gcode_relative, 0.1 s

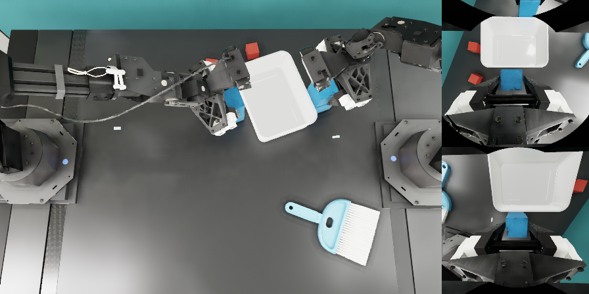R 151 -220 85, -9 23 -97, 94 35 0, 58. L 121 -6 83, 19 -53 -83, -94 -34 0, 58. Camera -161 0 815, 24 2 -97, 1 -100 -2

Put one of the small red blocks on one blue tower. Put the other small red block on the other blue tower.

T1 G91 G1 X3.0 Y-1.1 Z12.2 A0.6 B-0.5 C0.8 S59.0
T2 G91 G1 X-1.0 Y2.8 Z8.6 A0.1 B0.0 C0.0 S59.0
